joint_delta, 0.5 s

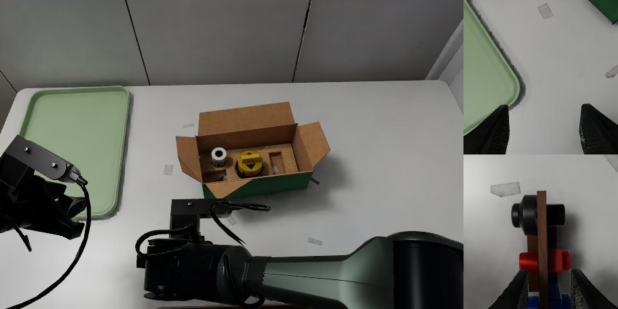R joints 75 117 -80 -21 57 87, 165 62 89, 32 0 -95, 0 -100 0, 26. L joints 4 54 -35 -26 49 47, 228 248 211, 50 -29 -82, -51 -86 0, 42. Camera -1 -2 698, 53 -1 -85, -2 -100 0

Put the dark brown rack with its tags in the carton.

R491521511491462497474 L500500500500500500499
